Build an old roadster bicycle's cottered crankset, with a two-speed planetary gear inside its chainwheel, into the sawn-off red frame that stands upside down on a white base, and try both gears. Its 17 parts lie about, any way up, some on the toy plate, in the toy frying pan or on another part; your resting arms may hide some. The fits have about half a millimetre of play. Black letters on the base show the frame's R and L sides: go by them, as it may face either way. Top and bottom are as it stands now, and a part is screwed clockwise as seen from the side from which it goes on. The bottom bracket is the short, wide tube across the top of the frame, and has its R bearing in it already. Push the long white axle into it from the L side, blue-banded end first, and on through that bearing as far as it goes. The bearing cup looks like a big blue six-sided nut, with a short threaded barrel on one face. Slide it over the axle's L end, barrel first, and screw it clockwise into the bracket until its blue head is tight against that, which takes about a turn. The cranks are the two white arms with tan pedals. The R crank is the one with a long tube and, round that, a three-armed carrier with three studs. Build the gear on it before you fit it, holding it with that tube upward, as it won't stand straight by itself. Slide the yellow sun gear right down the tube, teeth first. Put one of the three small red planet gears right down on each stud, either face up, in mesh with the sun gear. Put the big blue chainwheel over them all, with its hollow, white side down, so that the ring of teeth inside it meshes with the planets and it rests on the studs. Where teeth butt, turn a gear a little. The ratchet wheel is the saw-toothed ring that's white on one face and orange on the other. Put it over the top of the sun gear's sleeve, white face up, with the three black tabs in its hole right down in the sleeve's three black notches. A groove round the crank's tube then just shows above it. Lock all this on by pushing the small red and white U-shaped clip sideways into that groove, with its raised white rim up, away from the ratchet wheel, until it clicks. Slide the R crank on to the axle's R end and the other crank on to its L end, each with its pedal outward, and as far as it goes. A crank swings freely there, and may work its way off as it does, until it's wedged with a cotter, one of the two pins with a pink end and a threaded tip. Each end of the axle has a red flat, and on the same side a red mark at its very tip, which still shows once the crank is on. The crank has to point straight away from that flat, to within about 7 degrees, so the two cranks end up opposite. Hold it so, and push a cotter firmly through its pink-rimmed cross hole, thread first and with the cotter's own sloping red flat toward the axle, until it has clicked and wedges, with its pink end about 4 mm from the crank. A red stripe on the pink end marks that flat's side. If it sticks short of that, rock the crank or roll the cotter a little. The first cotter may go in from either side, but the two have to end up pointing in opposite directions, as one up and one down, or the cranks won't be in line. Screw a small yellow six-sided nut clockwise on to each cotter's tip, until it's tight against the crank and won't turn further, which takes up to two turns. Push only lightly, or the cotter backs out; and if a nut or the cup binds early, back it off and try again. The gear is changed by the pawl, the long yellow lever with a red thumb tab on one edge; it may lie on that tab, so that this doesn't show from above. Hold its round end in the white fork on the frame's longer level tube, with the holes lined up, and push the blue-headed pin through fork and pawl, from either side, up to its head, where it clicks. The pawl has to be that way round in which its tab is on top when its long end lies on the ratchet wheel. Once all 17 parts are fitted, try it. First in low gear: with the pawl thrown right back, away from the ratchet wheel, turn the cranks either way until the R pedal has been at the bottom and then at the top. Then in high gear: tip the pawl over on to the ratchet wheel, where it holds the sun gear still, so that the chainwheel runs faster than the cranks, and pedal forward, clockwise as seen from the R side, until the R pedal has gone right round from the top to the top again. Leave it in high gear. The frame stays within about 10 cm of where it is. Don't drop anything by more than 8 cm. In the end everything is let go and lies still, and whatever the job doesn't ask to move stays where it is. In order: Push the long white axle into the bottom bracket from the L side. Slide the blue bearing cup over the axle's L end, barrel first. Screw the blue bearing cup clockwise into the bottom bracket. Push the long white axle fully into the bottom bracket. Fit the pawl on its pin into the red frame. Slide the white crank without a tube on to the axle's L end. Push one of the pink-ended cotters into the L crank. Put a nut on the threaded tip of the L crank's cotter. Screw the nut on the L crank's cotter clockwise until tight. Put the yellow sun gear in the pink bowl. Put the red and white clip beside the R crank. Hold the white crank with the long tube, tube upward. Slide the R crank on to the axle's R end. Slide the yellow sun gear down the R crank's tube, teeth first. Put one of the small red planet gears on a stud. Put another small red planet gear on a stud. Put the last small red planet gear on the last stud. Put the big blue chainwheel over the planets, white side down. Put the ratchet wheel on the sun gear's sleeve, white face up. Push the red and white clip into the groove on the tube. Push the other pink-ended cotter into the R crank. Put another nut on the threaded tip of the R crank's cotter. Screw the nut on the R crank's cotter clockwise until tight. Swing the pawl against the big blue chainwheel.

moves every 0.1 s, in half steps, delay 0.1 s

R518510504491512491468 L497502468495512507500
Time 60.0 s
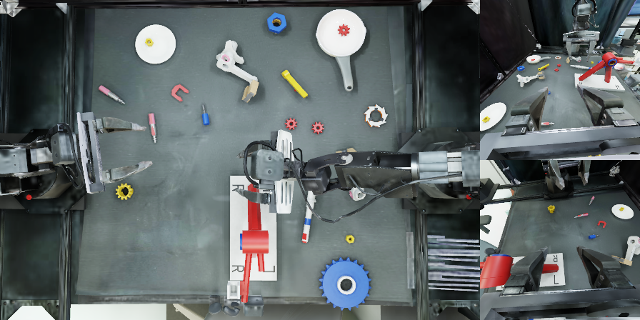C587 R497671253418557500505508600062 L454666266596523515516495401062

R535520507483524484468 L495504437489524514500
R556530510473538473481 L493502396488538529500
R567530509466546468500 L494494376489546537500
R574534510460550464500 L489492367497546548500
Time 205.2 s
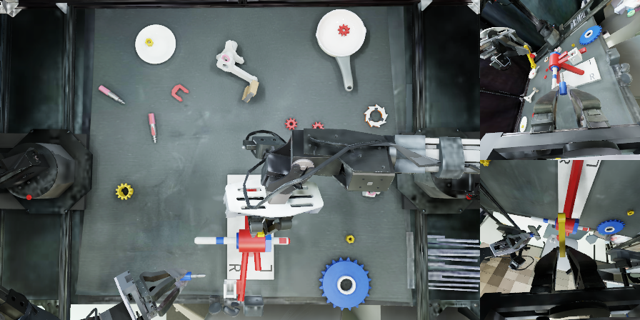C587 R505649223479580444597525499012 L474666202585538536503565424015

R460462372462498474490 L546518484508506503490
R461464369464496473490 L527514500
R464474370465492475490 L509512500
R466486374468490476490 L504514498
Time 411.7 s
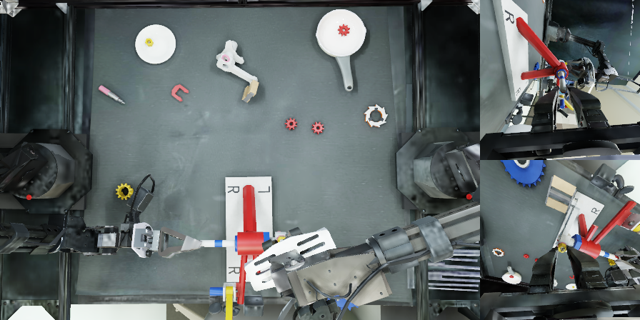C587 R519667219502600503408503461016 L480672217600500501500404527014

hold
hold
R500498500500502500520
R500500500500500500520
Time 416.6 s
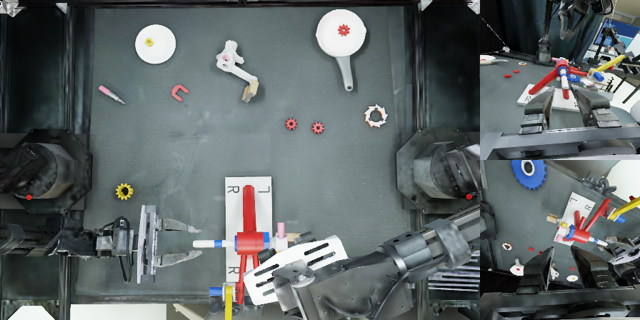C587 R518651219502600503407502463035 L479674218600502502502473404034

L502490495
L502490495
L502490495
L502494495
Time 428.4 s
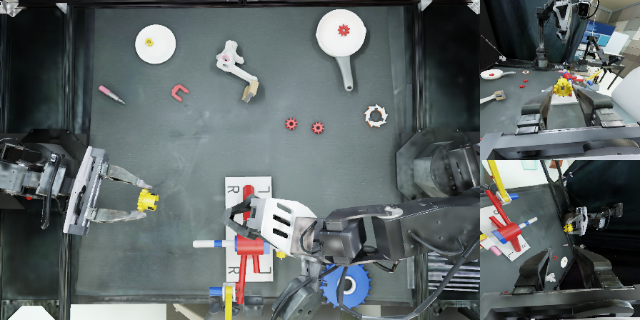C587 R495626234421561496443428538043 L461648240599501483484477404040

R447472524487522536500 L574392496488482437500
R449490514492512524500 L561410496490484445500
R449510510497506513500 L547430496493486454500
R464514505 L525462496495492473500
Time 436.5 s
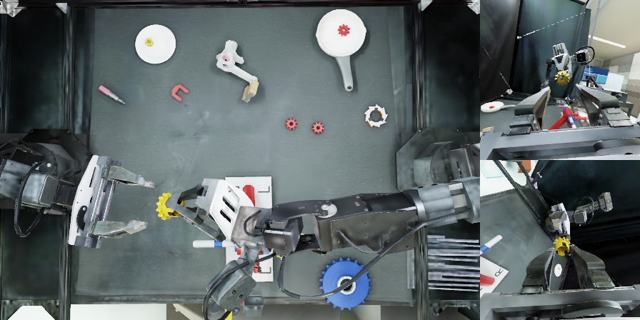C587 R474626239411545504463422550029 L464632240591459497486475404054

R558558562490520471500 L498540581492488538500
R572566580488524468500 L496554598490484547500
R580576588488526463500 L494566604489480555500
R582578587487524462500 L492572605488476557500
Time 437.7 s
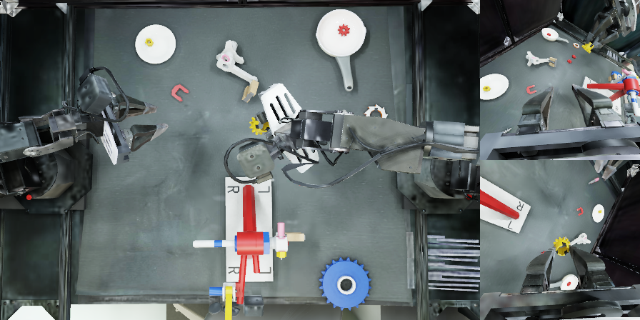C587 R511664278459590517455464582029 L460667282578557525549468419038

R583590577486524458500 L497554569476482559492
R585590576484524459500 L497552569473480558495
R586590578484524459500 L498554568473482558500
R586588578484524459500 L497556566473482558500
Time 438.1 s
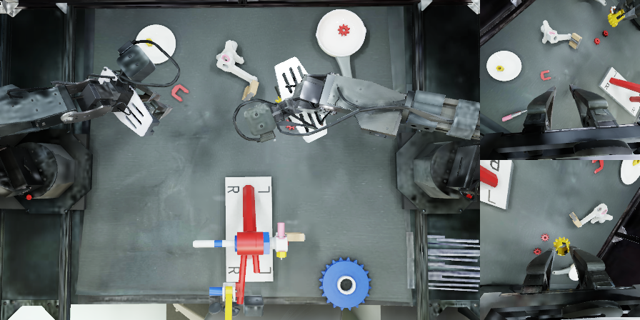C587 R524678292483598514462481591029 L458680292547586520568479429029

R579596568486522462500 L497556566474482556500
R570600559487518466500 L497556564474482556500
R543590537492510479500 L499544556478484545500
R523582515494502487500 L499534547482486536500
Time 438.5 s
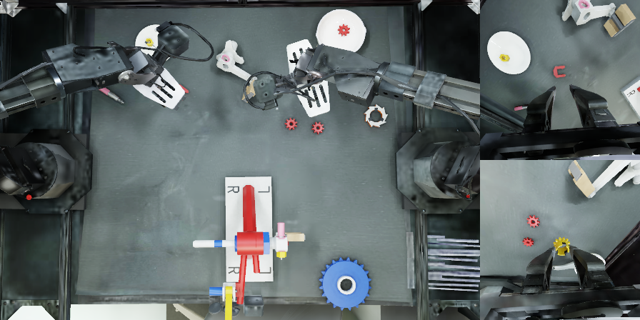C587 R536694303504600507473494596029 L457693301512599506578494438029

R512552501497498495500 L503510532493492517500
R510526497 L506494521498494505500
R508512498 L507486514
R510508497 L506484513503496496500
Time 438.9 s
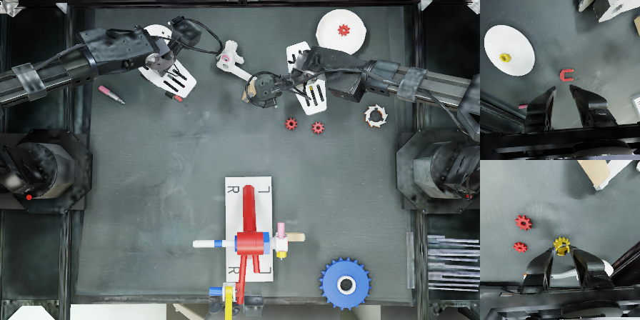C587 R538702305507600506474496596029 L456698304498600499580501440029

R509506496 L507482514504496496500
R506504499 L506484513503496496500
R504502500 L505486511
R504502500 L504488509
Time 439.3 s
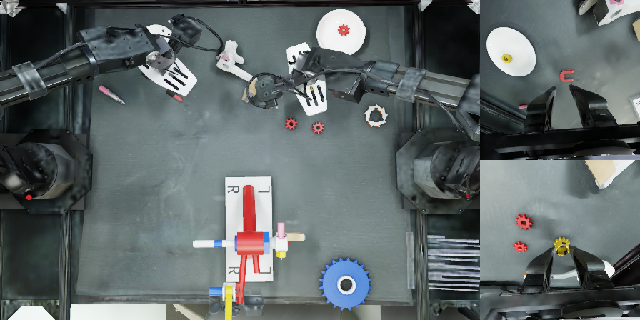C587 R538703304508600506473497596029 L457697305499600500581501441029

L503490505
L504492503
L500496500
hold
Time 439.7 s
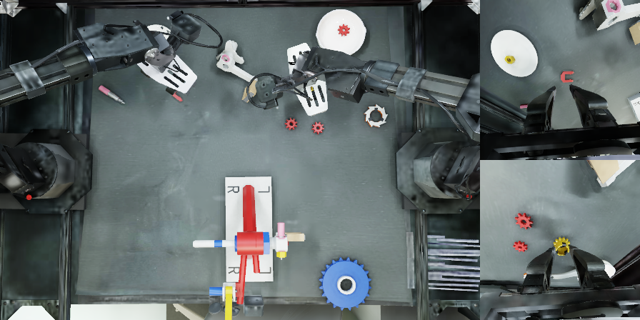C587 R539703304508600505473497596029 L457696306500600500581501442029

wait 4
R499504498
R497506499
R498510501
R498512501
R500500500
R500500500
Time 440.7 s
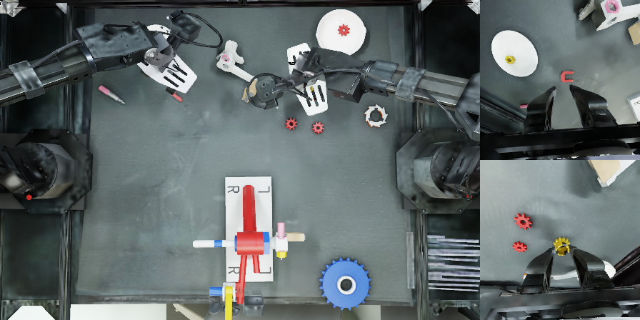C587 R539703304508600506473497596029 L457696306500600500581500442029

R501498502
hold
R500498500500500500515
R500500500500500500515
R501500502500500500510
hold
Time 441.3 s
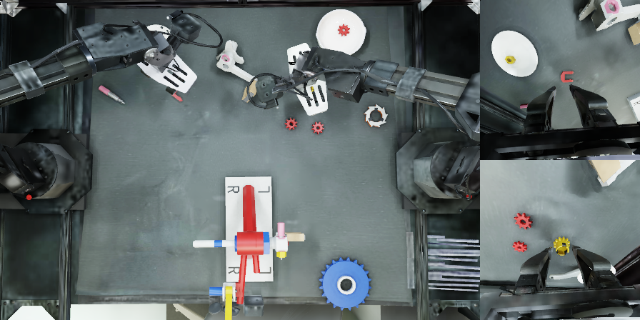C587 R539703305508600505473497596042 L457696306500600501581500442029

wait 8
L501520497
L503538496500504500500
L499548494
L496548491
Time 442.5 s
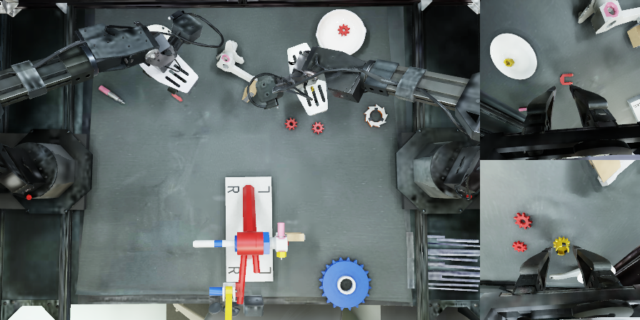C587 R539703305508600505473497596042 L458698307501600502581500442029

L496540491
L493538490
L495530489
L493526490
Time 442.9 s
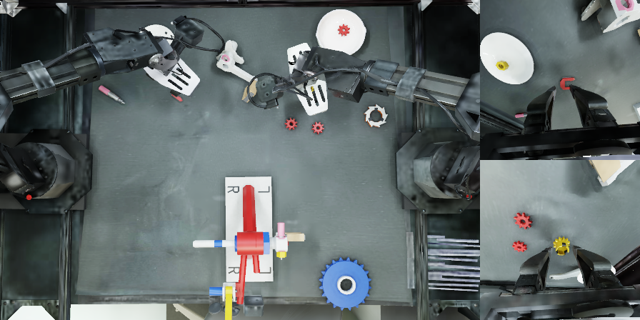C587 R539703305508600505473497596042 L458703307502600502581500442029

L494528492
L494530492
L494530492
L493524490
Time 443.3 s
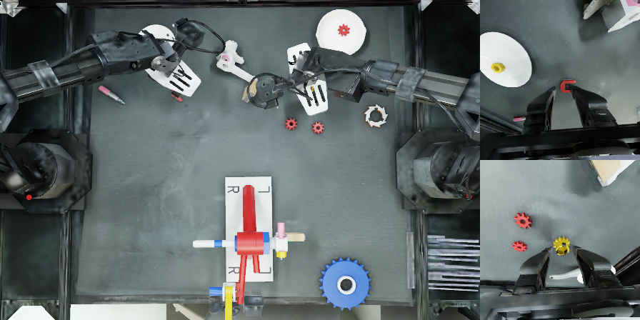C587 R539703305508600505473497596042 L458706307502600502581500442029

L493518490
L493512490
L493512490
L494512492
L493512490
L494510492
L494510492
L496508493
L495508494497502504495
L495508494497502504495
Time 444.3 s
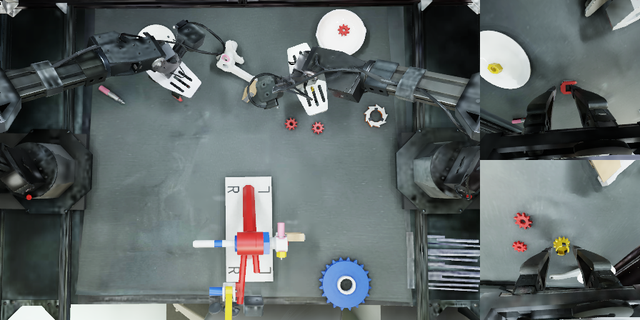C587 R539703305508600505473497596042 L458707307501600502581500441028

L493510495497502504492
L494506496499500503492
L500498500500500500492
L500498500500500500492
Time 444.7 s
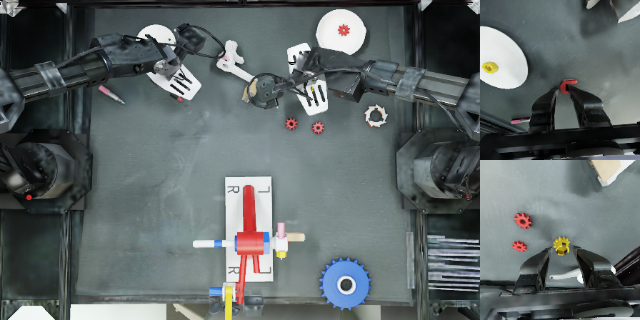C587 R539703305508600505473497596042 L458708305500600500580500441017

L501498502502500499493
L500500500500500500495
L500500500500500500495
L501498502502500499495
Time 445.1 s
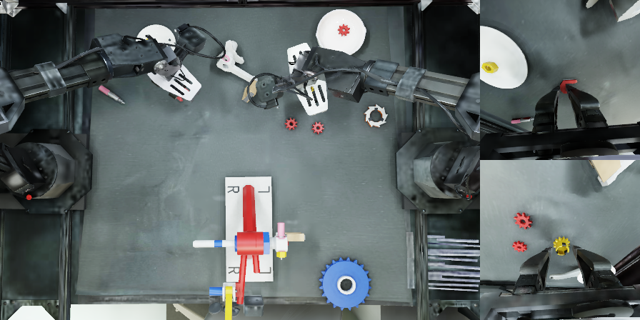C587 R539703305508600505473497596042 L458708305500600500580501440011

L501498502500500500495
L500498500500500500506
hold
hold
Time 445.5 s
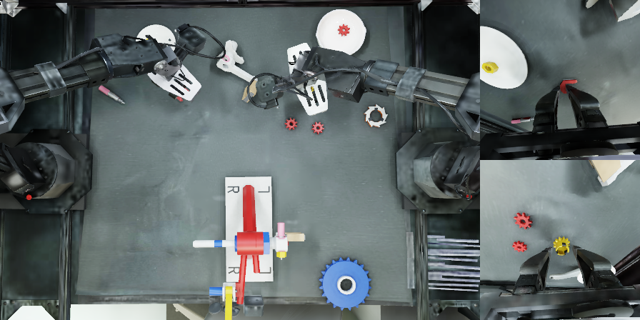C587 R539703305508600505473497596042 L458708305500600500580501440011

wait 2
L501474502
L503452501
L504434504
L512428505
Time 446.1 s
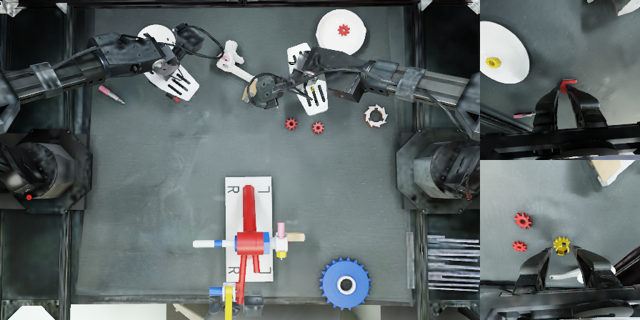C587 R539703305508600505473497596042 L456705304497600499580502440011

L512450505502500495500
L512470505
L512484505
L513486507504500494500
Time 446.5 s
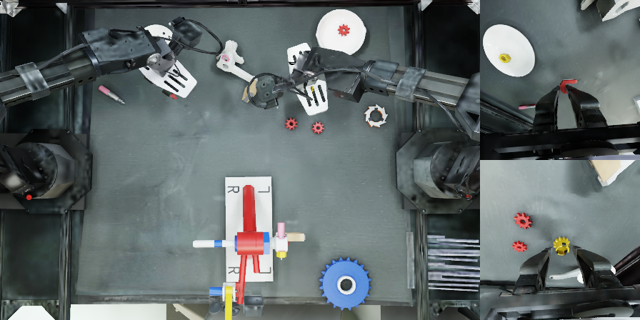C587 R539703305508600505473497596042 L456699304497600499580502440011

L513488509502500495500
L513488507
L508490507
L504494504
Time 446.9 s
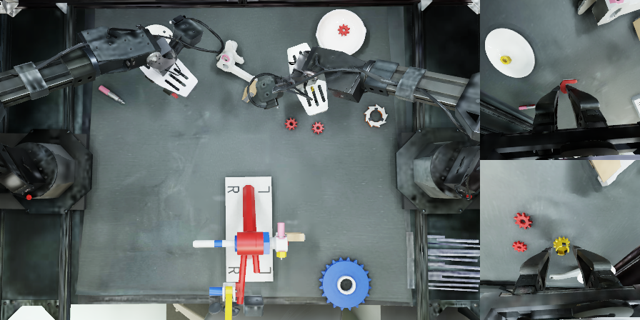C587 R539703305508600505473497596042 L457698305499600500580501440011

L504498503
hold
hold
hold
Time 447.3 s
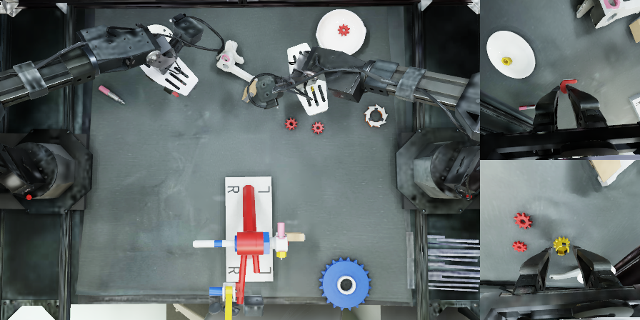C587 R539703305508600505473497596042 L457697305500600500580500440011

hold
R496472497 L511484490516502496500
R494444496 L524466481532506493500
R479410490485502510500 L539444462551514490500
R463392485471504519500 L546434450560520490500
R450390480455506527507 L550426448565522487500
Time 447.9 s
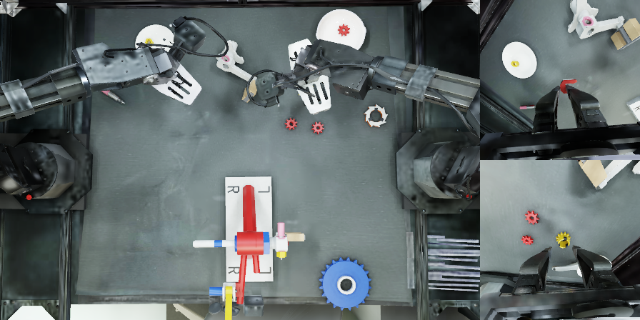C587 R538694302507600499473502596042 L463689303505598521580509440011

R445394479445508532507 L546426453567522486500
R442396478439508535500 L547426456570522487500
R440400474437508536500 L546424459572522488500
R438402475437508536500 L546424459572520488500
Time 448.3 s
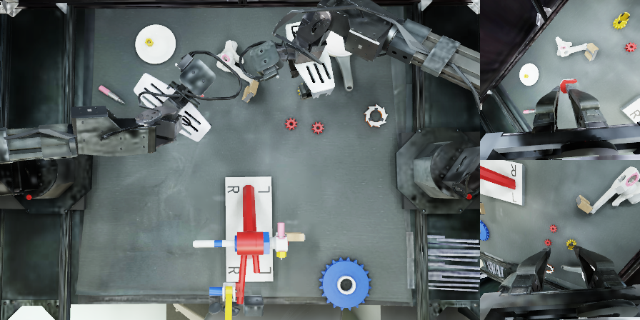C587 R529676298489594467474529592049 L472675295519581556575525439011

R438402475436506537500 L549420460572520488500
R438400475436506537500 L549422460572518488500
R440398474436506537500 L552424456572518488500
R441396476436506537500 L557418453573518486500
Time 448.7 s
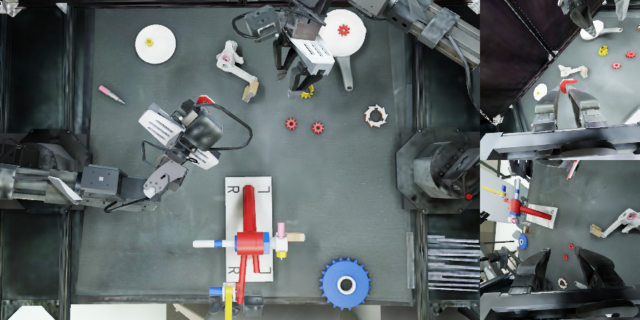C587 R519660292469571436469556577049 L481661288531549581572543446011

R442394478436506537500 L560414450574518483500
R443398475437506536500 L558414451572518484500
R441402471439506535500 L557414449570518483500
R448434463457504526500 L548430453558516486500
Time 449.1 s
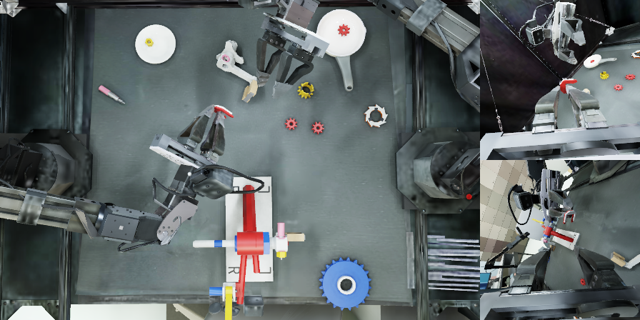C587 R509644287455535418460574554049 L490647281542509590572557460011

R455462455475502517500 L539444458547512487500
R470484463488498508500 L524468472529508490500
R485494479496498504500 L512486483515506495500
R495498494 L506496486505504497500
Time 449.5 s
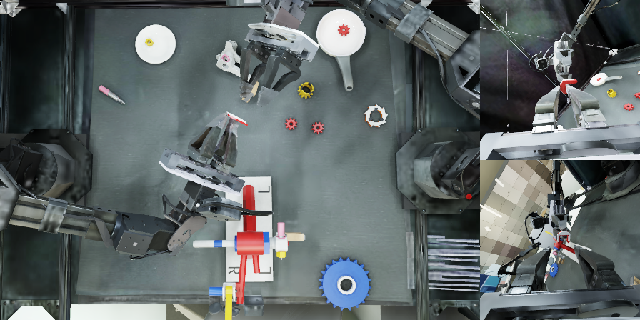C587 R503638281452519414454577543049 L495638276547485587573561471011

L504502489
L502502490
L504504489
L503502492
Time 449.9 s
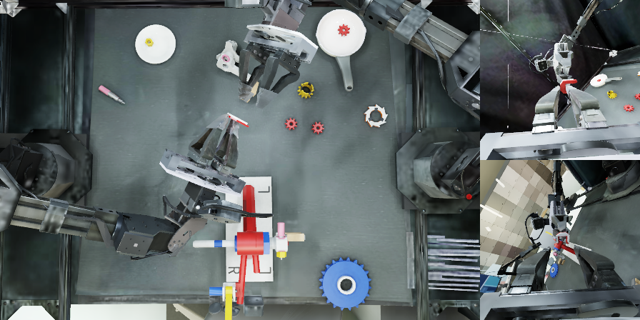C587 R503637281452519414453577543049 L496638276547484587573561471011

L502500495
hold
hold
hold
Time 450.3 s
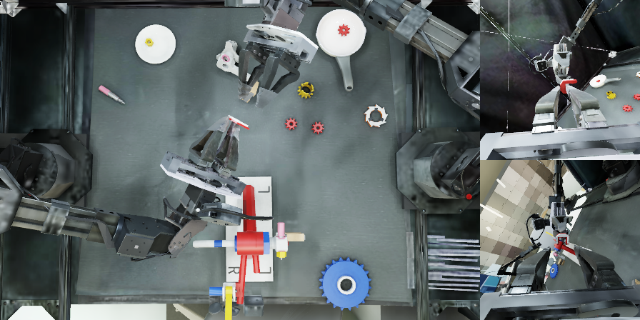C587 R502637281451518414453577543049 L496638275548484586573561471011

hold
R491506487
R484512477497502499500
R482512469
R484508468
R487504473
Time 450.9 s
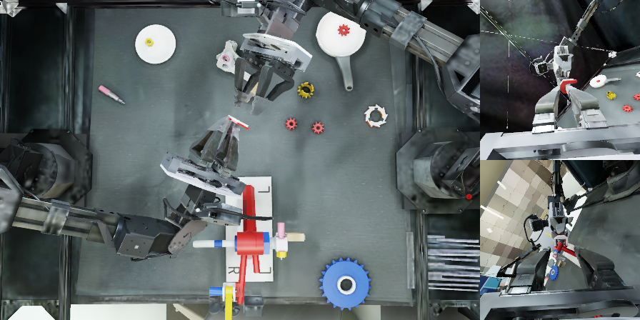C587 R500639278451517414453578542049 L496638275548483586574561471011

R489500479
R493498486
R494496487
R495498485
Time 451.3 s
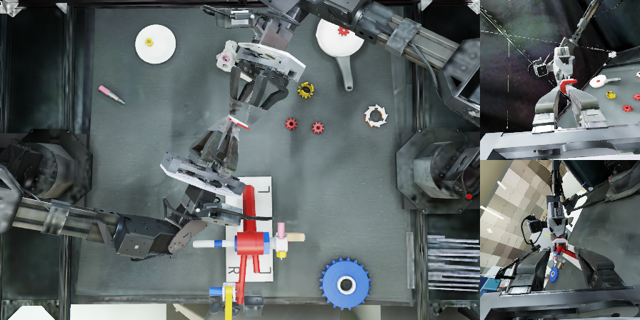C587 R498640275451517414454578542049 L496638275548483586573561471011

R493496481
R493498481
R496496488
R501494493
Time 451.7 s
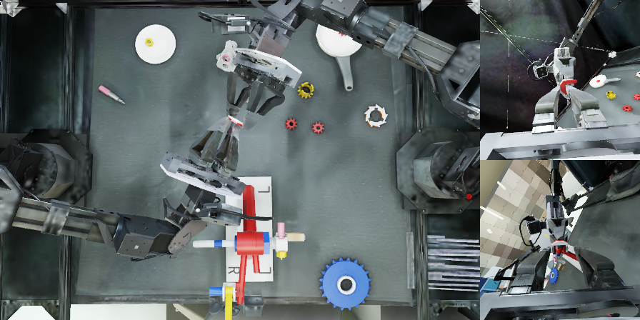C587 R497641273451517414454578542049 L496638275548483586574561471011

R501492497
R503490496
R501490497503500501495
R501492497503500501495
R503492496503500501492
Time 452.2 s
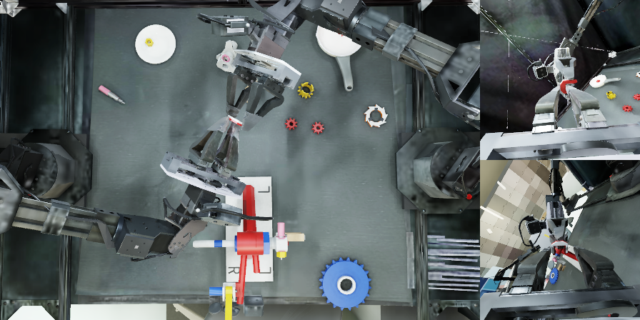C587 R497641272451517414454578542046 L496638275548483586574561471011

R503494496503500501492
R501496497500500500492
R502500499500500500492
R501500497500500500492
